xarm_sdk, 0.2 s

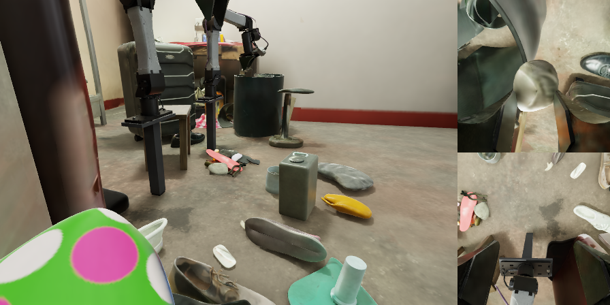R 270 -317 609, 47 1 -88, 1 -100 -1, 87. L 130 562 464, 19 10 -98, -23 -96 -14, 40. Camera 545 -1024 490, -30 89 -34, 95 32 0
right.set_servo_cartesian([269.8, -317.2, 608.9, -179.5, -27.9, 0.5])
right.set_gripper_position(850)
left.set_servo_cartesian([130.3, 561.9, 464.5, -171.8, -9.3, -14.9])
left.set_gripper_position(395)

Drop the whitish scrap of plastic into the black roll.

right.set_servo_cartesian([269.7, -317.2, 609.0, -179.5, -27.9, 0.4])
left.set_servo_cartesian([127.9, 608.2, 472.3, -169.8, -11.7, -12.5])
left.set_gripper_position(0)
